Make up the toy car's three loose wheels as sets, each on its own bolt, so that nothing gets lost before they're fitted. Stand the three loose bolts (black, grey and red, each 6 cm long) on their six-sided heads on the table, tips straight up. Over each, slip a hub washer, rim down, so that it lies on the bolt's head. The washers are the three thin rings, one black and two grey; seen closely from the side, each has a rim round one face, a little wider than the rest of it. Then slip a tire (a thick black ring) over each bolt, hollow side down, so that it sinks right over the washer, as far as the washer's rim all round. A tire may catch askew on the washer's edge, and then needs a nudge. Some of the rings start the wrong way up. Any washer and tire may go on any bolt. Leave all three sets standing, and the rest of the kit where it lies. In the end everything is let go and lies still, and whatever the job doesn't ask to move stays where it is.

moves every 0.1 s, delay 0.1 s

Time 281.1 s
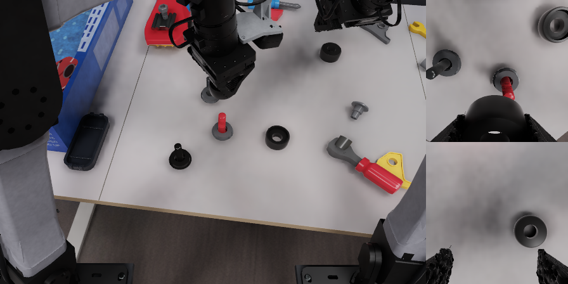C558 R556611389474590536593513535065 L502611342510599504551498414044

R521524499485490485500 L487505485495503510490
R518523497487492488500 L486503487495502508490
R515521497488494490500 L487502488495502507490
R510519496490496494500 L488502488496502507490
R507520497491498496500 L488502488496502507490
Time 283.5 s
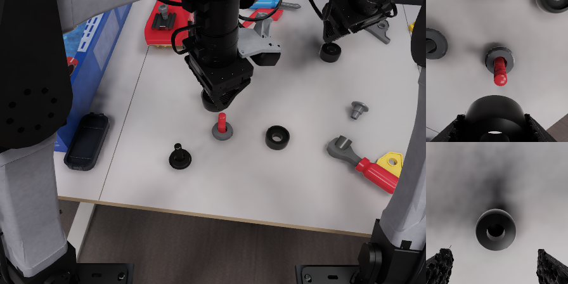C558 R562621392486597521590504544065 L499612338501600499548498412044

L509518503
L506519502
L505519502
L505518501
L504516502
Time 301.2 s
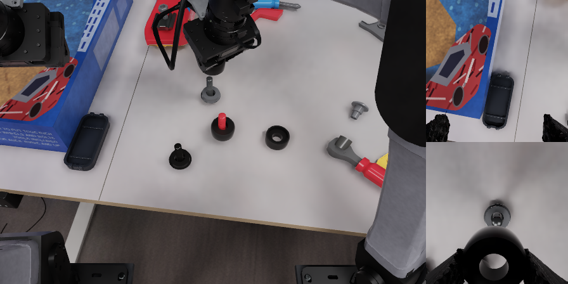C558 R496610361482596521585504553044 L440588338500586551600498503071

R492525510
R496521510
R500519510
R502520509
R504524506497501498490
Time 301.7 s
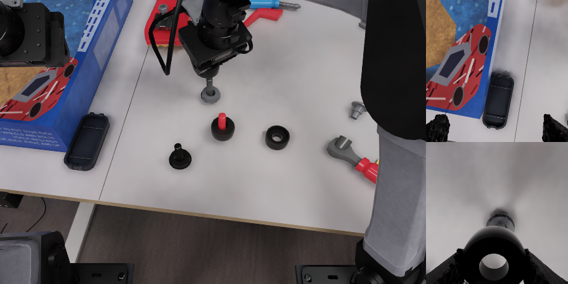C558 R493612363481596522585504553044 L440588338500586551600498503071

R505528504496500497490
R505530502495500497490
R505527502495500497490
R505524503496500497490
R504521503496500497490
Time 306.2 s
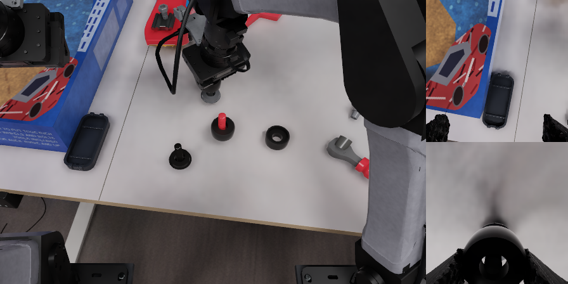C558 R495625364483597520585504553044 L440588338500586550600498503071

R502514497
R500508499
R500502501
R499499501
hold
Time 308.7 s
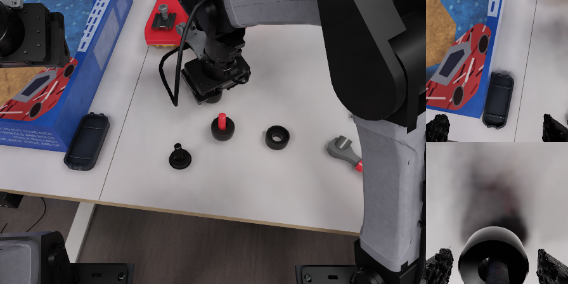C558 R495633363486598517585504553065 L440588338500586550600498503071

R503463495
R504451494499501500500
R515445485503503502500
R525440477506504504500
R533445469508506504500
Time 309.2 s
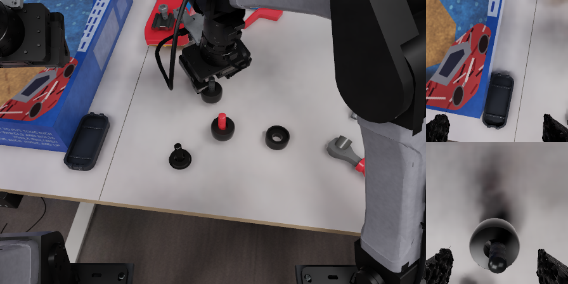C558 R497620362485597518585504552065 L440588338500586550600498503071

R536459465507506504500
R533476467505506502500
R534489468505507502500
R534492470507507503500
R532492474508507504500
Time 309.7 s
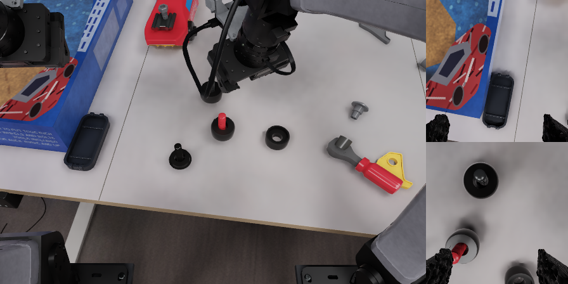C558 R512612347483596524588504547065 L440588338500586550600498503071

R529495478510507505500
R527501481511507505500
R526507480510506504500
R521508485509506504500
R515506492509505504500
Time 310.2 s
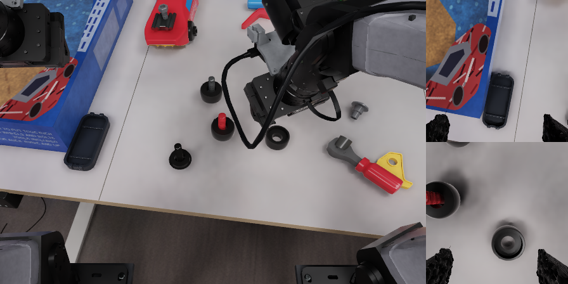C558 R523615337482594530591504541065 L440588338500586550600498503071

R511506496508504504500
R509505498508503503500
R507502499507503503500
R503498501507502503500
R501498502506501502500
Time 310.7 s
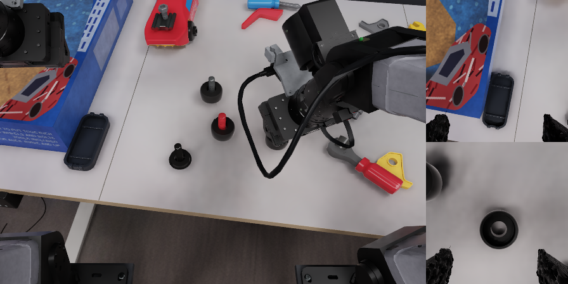C558 R527619335482592534592504538065 L440588338500586550600498503071

R501500502505501502500
R501503500504501502500
R502504500503501501500
R502505500502501501500
R501502501503501501500
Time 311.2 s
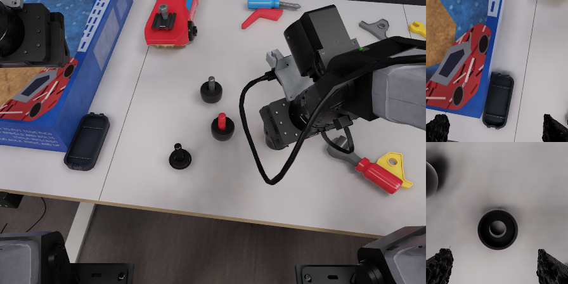C558 R527621334482592535592504538065 L440588338500586550600498503071

R501502500
hold
hold
hold
hold
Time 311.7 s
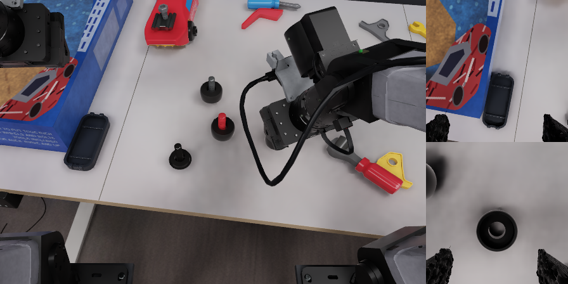C558 R527622334482592535592504538065 L440588338500586550600498503071

hold
R500497501
R498501507504501502500
R497508511504501502500
R497517511503501501500
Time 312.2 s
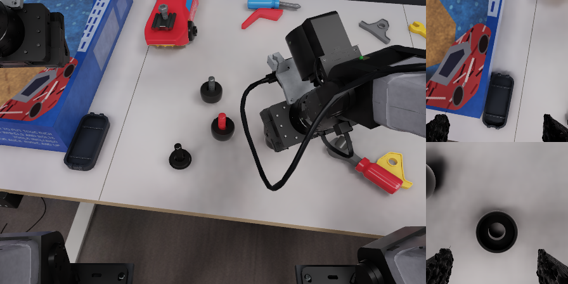C558 R527623335481590538592504538065 L440588338500586550600498503071

R498521510
R498520508
R499517507
R499514507
R500514505
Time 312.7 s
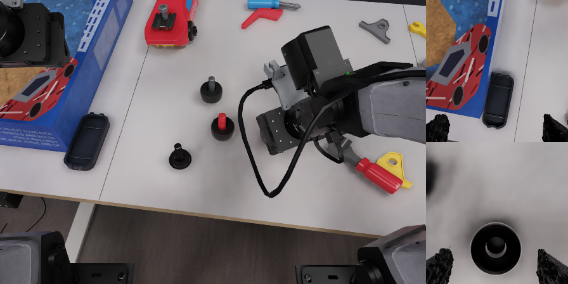C558 R526629337480590540592503538065 L440588338500586550600498503071

R500514503498501500500
R500511502
R501511501497501499500
R501513499496501499500
R502514497496501499500
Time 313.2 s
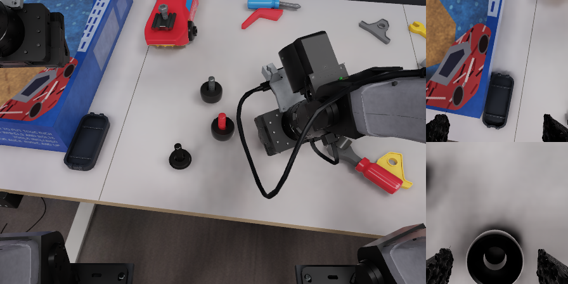C558 R526631338480590540592503538065 L440588338500586550600498503071

R502512497496501499500
R502509497497501499500
R501508498
R501507498
R501507498497501499500
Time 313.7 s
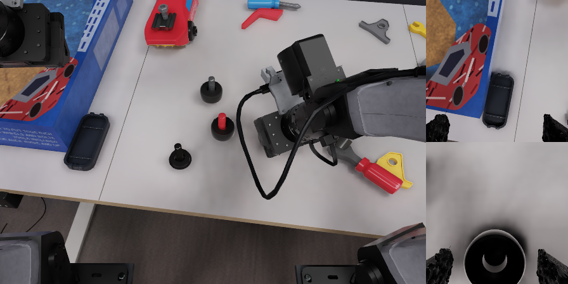C558 R526632338481590539592503538065 L440588338500586550600498503071

R502508498497501499500
R502506498
R501503499
hold
hold
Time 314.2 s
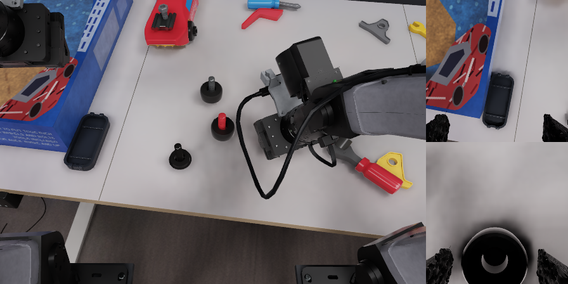C558 R526634338481591537593504537065 L440588338500586550600498503071

R501501500500500500460 L509498508505506497500
R501501500500500500460 L518497516510512494500
R500501500500500500460 L526497523514518491500
R500500500500500500460 L531494528518521489500
R499491498499500501460 L533491530520522488500
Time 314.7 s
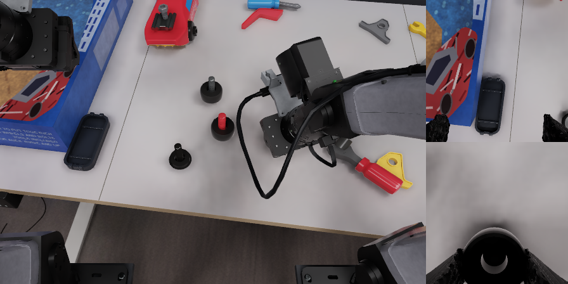C558 R526634338482591537593504537044 L445590340511583554599492492071

R498481495497500502460 L535489530522523487500
R493472499499503510490 L535488528523524487500
R487464503501506517490 L535487525523524487500
R482462508504508524490 L534485522524524487500
R478463509505508527490 L535483520524524487500
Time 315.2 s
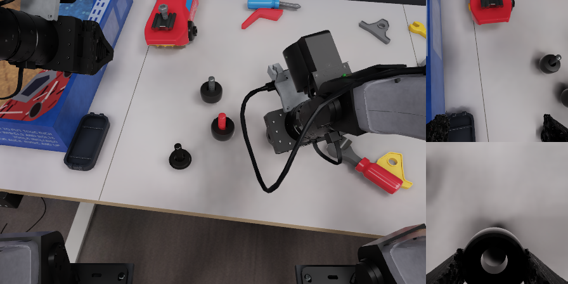C558 R526629338477589538594511531044 L456593347538570561592481465071

R476466509505507529490 L535483516524524487500
R475467509505507531490 L536483514525525487500
R475470508505506532490 L535484511524525487500
R475471506504505532490 L535485510524525487500
R473469507504504532490 L534486508524525487500
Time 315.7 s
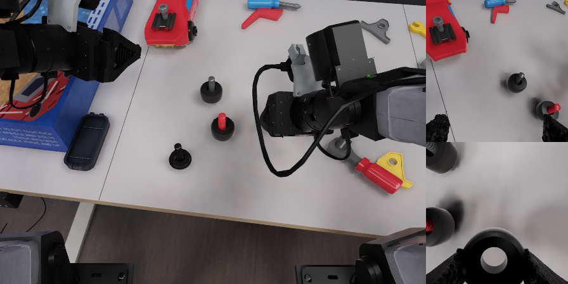C558 R523622341457578545590539518044 L467594350562550560577477440071

R473465508505503533490 L533487505524525487500
R473463508505502533490 L533486501524525487500
R474462507505501533490 L532485498524525487500
R474460507505499533490 L531485494524526487500
R474459507505497533490 L529486491524526487500
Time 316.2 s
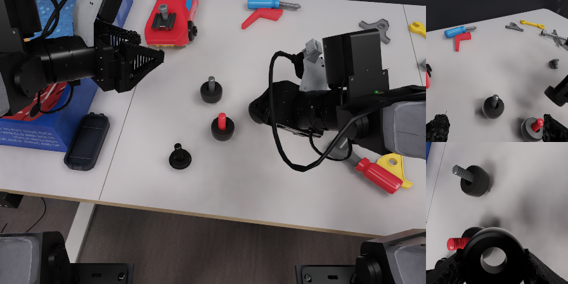C558 R518617343438560550574567510044 L477596350582528550556480419071

R474458506505496533490 L527488487523526487500
R474459505504494532490 L525490483522526487500
R474462503502492531490 L524490482521525487500
R475461503501490531490 L523490482522523488500
R476460502501488530490 L524493486517518490500
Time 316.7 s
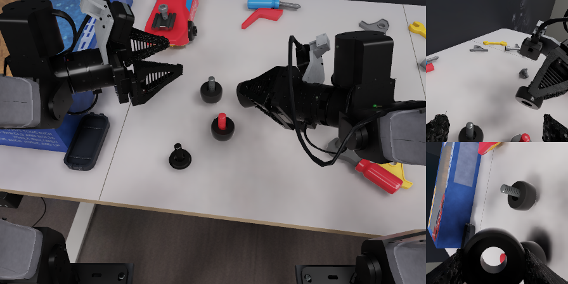C558 R512608346422537550546588508044 L486598347595508530530490405071

R476460500501486529490 L524495490512513493500
R475459498500484528490 L517492493509509496500
R475460495500483525490 L508492495506505497500
R480464494501485520490 L502494498504503498500
R482464495503485516490 L501497499502502499500
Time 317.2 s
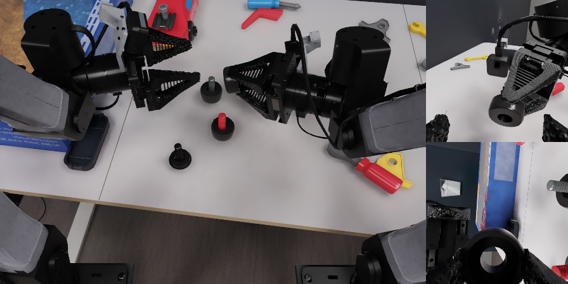C558 R506602348409513540515599502044 L492597345598500521521498402071

R483465496504485514490
R483468498504485512490
R484469499504486511490
R487472497505488508490
R488476498505489507490
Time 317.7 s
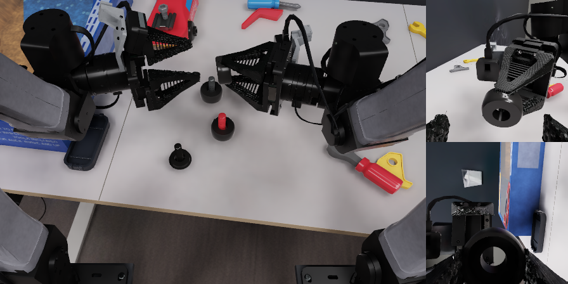C558 R503597349405503531503600499044 L492597345598499519519498402071

R488480500504489507490
R487483502503489507490
R488484499504491505490
R490482496506492503490
R491483495507493502490
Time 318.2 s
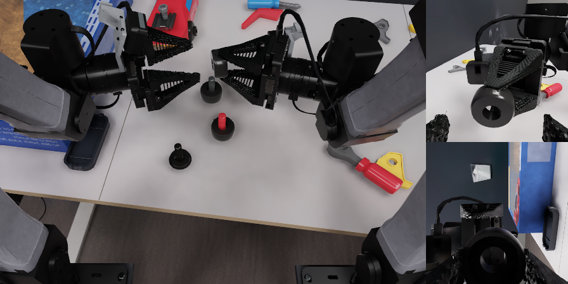C558 R502596350404499528497600496044 L492597345598499519519498402071

R491485495506493502490
R492485496506494501490
R492486496506494501490
R493489496506495501490
R496493497504496500490
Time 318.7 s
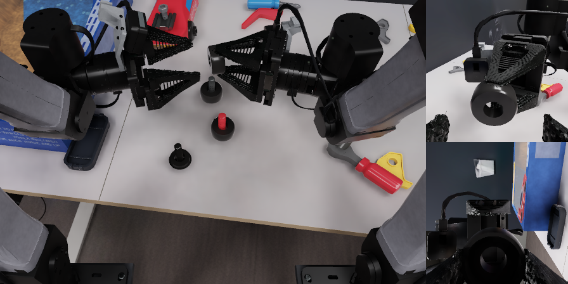C558 R500594350403497524496600499044 L492596345598499519519499402071

R498496498502498500490
R500498500
hold
hold
L505500503500499500500
L510500505500497499500
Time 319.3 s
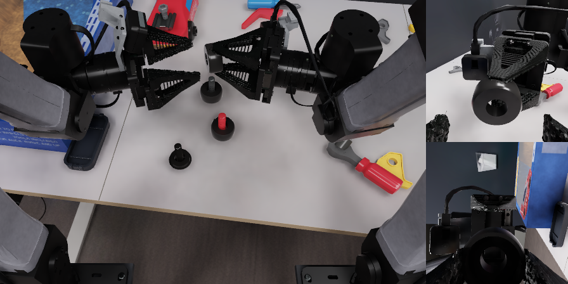C558 R500593349402496521496600501044 L493597345598499518518499402071

L510500506500497499500
L508500507501496499500
L506498508501495499500
L507497507502496500500
L506497507501496500500
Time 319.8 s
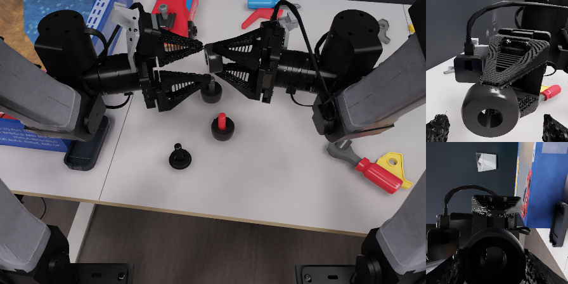C558 R500593349402496521496600501044 L497597344599499517517498401071

L506497507501496500500
L506499505501497500500
L506500504
L503501505
L501500506500497500500
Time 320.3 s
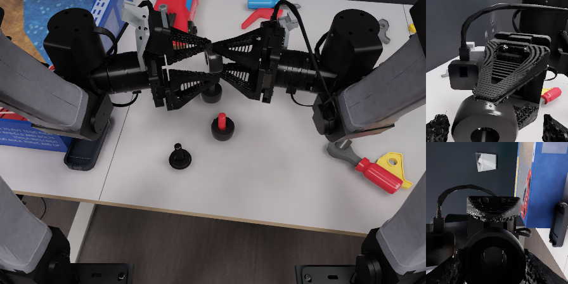C558 R500593349402496521496600501044 L500597344599499516516499401071

L499500506500497500500
L499499506500497500500
L499500505500497500500
L499500505500497500500
L499501504
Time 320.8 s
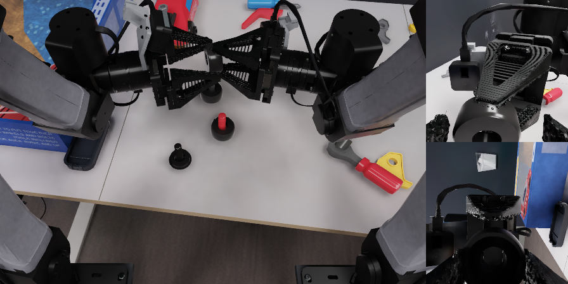C558 R500593349402496521496600501044 L500597345599499517517499401071

L499501503
L499500502
hold
hold
hold
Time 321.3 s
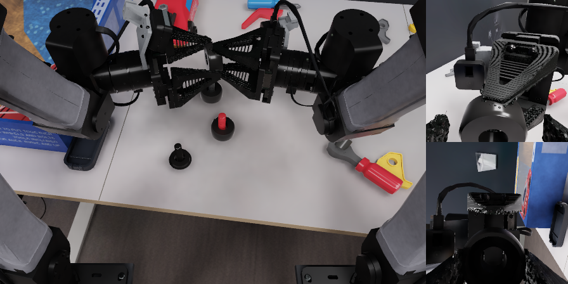C558 R500593349402496521496600501044 L500597346598499519519499402071

L500500500500500500460
L500500500500500500460
L500500500500500500460
L500500499500500500460
L500500499500500500460
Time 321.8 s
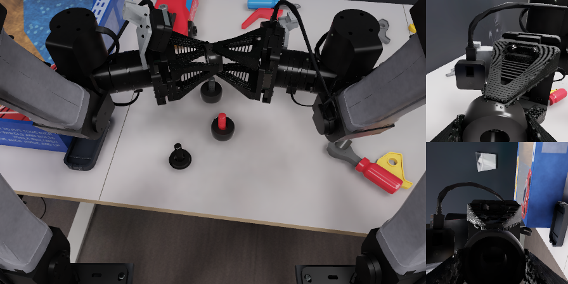C558 R500593349402496521496600501044 L500597346598499519519499402044

L500500499500500500460
R500500500500500500523
R499500500500500500523
R499500500500500500521
hold
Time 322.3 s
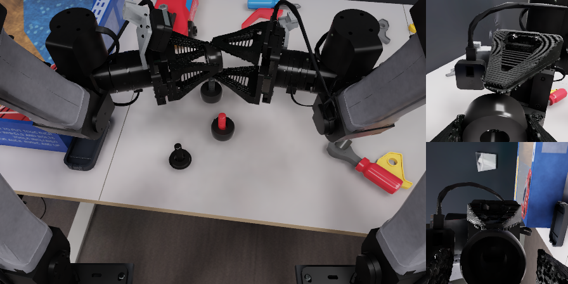C558 R500593349402496521496600501065 L500597346598499519519499402044

R511502499 L490505498498499502490
R522505498499499499500 L480510497496498504490
R535506498500503496500 L477514492494494509490
R544506497501508494500 L477515487494491513490
R534507494500507494500 L486513484495494513490
R527509493500510492500 L489520484492493516490
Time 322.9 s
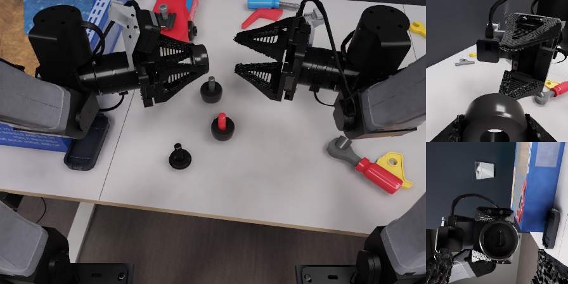C558 R512590350404498530500600506065 L494596345596507526527500404044

R523514494498513490500 L490529483487492520490
R527514493499517487500 L489529481486492523490
R530513496499521484500 L488526480487493526490
R532518497497521481500 L489523481488496527490
R532523496495521479500 L488522481489498528490
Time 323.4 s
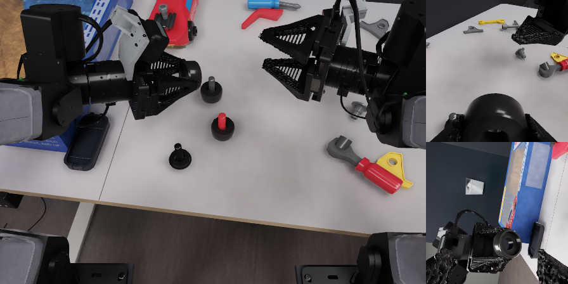C558 R520585346411508546516598515065 L490602340588533535538498407044

R532525497493520478500 L488521480490500528490
R532521498493518477500 L488518479491502528490
R532514499494516475500 L488515480492504527490
R532510498495515474500 L487511481494506527490
R532509496495513473500 L487510482494507526490
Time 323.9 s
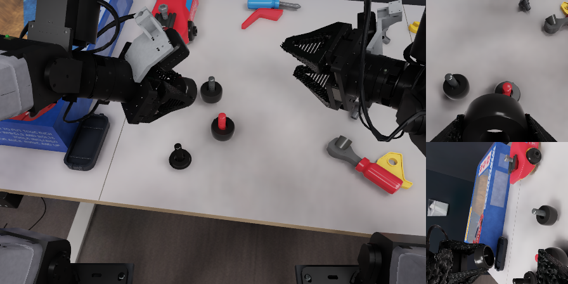C558 R530587344428530563544590508065 L486606336572562530537502407044

R532509495494511472500 L488511482494508526490
R531508496493509472500 L488513482493509526490
R530506495493508472500 L488513481493510526490
R530505494493506472500 L487511482493511525490
R530504493493505471500 L487510482493512525490
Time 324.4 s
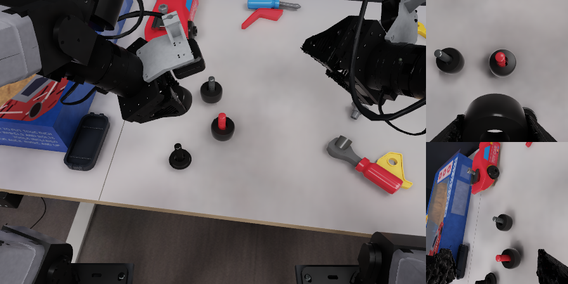C558 R538587342448552568570571500065 L483608333552583521526509404044

R529503493492503471500 L486509483493512525490
R529504493491502471500 L487509482492513524490
R529505493489501472500 L486508482492514524490
R527507493487500472500 L486507483492514524490
R526506493486499472500 L485506483492515524490
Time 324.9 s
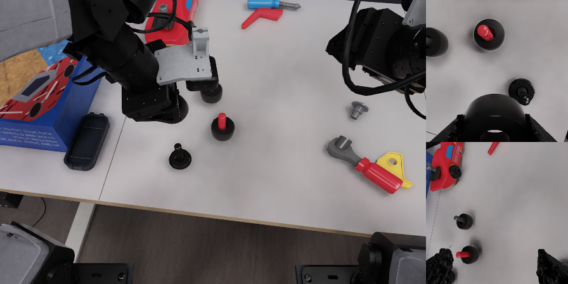C558 R547584341469569565589545495065 L481609331530595511509509401044

R526505493486498473500 L485506483492514523490
R521506494489499480500 L486505484492511518490
R519506494489499482500 L487505484493510516490
R517505495489498483500 L489504485493509515490
R516502498490498483500 L491503486493509514490
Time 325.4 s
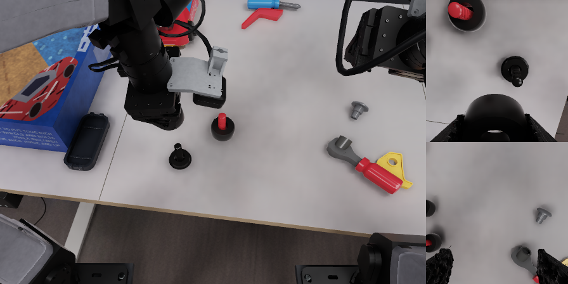C558 R553584339487582556598519495065 L479610329510599505493506400044

R513502499492499487500 L492502488494507511490
R510503499494499490500 L493503488494505508490
R509502500495500491500 L495504487494504506490
R508500503495500492500 L498506486494504505490
R507499504495500492500 L499507486494504505490
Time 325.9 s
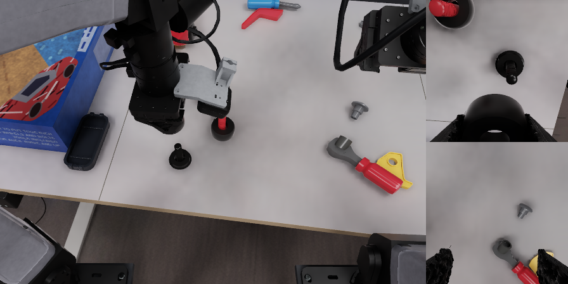C558 R555584338494585552599509496065 L479611328505600503489504401044

R507500504496500494500 L498506487494503505490
R505502502496500495500 L495505489495502504490
R504503502497501497500 L494504490495501504490
R504502502497501497500 L494503490495501503490
R503502503497501498500 L494503490495501503490
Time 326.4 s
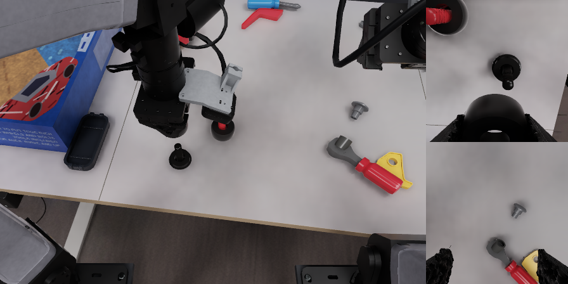C558 R556583338497586551600506497065 L480612327504600503486503401044

R503502502498501498500 L494503490495501503490
R502501501 L494503490495500503490
L494503491496500503490
L496502493497500502490
L497502496
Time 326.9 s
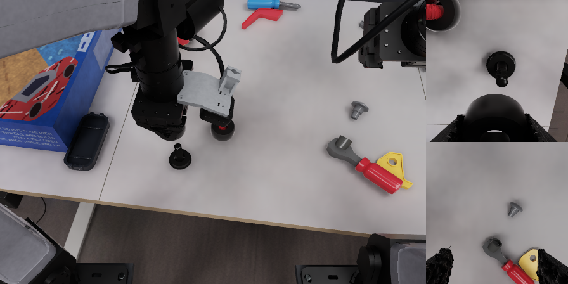C558 R557584339499587549600503496065 L479612326502600500486500401044

L498502497
L499502498
L499502499
hold
hold
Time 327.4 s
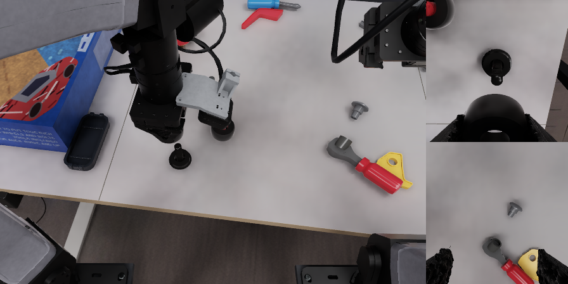C558 R557584339499587549600503496065 L479612325501600499486499401044

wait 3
L504507502501500501490
L506514502
L507515503502500501490
L508514506503499500490
L510510509504498499490
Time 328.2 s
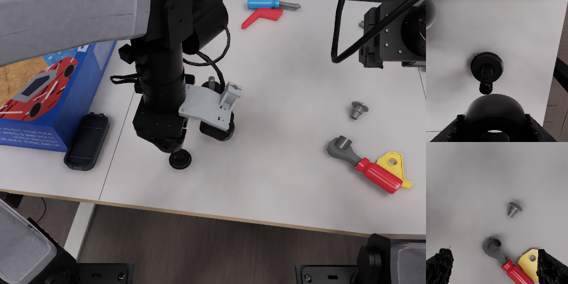C558 R557584339499587549600503496065 L479617323497600496484495401044

L510510509504498499490
L509510508504498499490
L507508507504498499490
L506507507504498499490
L506507507503499499490
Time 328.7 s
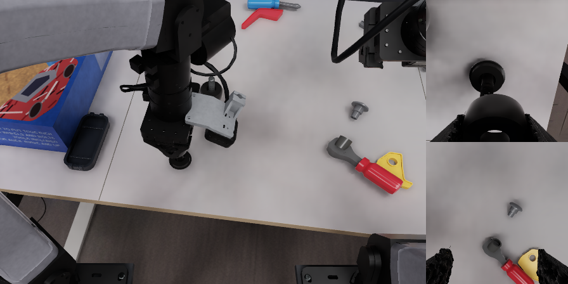C558 R557584339499587549600503496065 L480621323496600496485496401044

L505507506503499498490
L505505506503499498490
L505502506503499498490
L506500508504499498490
L506499507504499498490
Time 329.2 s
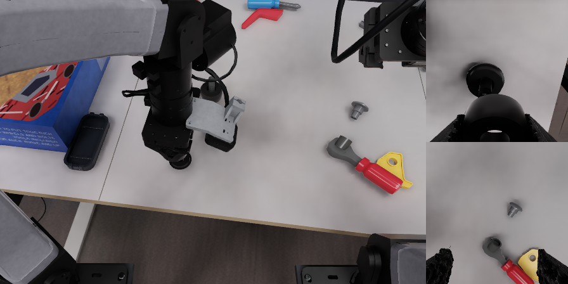C558 R557584339499587549600503496065 L480622323495600496485496401044

L506499507503499498490
L505500507503498498490
L504499506503498498490
L504499505502499498490
L502499503
L501499502
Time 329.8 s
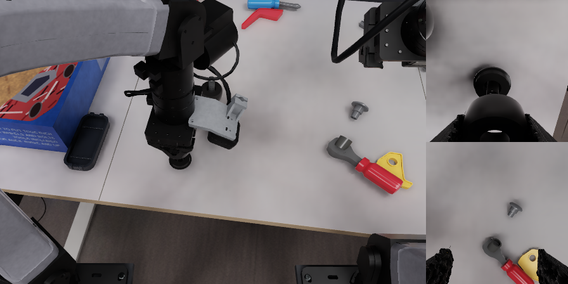C558 R557584339499587549600503496065 L481623324497600498486498401044

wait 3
L499501502499499501490
L498504503
L498507502498499502490
L499508502497499502490
L500511504499499501490
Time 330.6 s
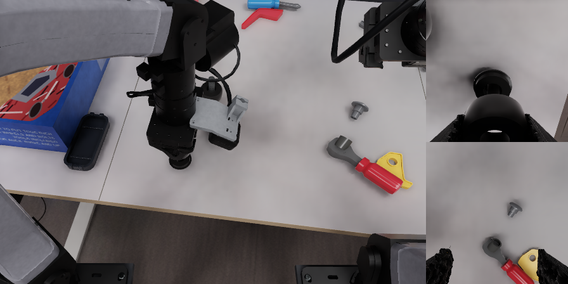C558 R557584339499587549600503496065 L481625324495600496486496401044

L501511505502499499490
L502510506503500498490
L499511503502500498490
L498510502
L497510501
